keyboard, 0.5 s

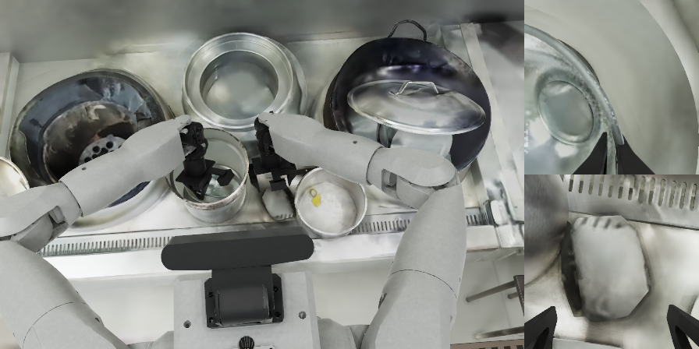R 21 1273 500, 9 91 -40, -98 1 -21, 87. L -182 1213 446, 6 88 -47, -38 -41 -83, 6. Camera 1336, -1 92 39, 100 1 0

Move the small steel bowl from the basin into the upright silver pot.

L> d1 f3 s1 z20
